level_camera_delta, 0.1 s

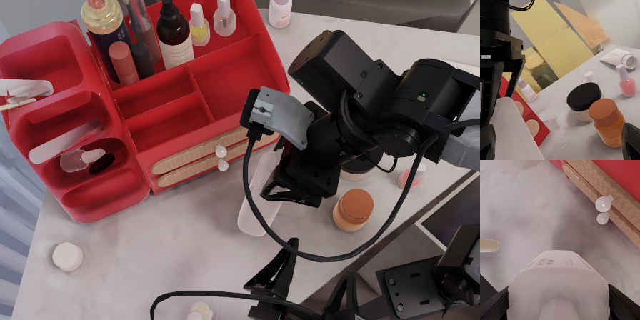R 45 659 227, -56 83 -7, 26 25 93, 63. L 96 666 111, 39 2 92, 80 49 -35, 88. Camera 829, 0 94 35, 100 0 0

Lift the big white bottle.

R536487490501496521459 L500500500500500500501
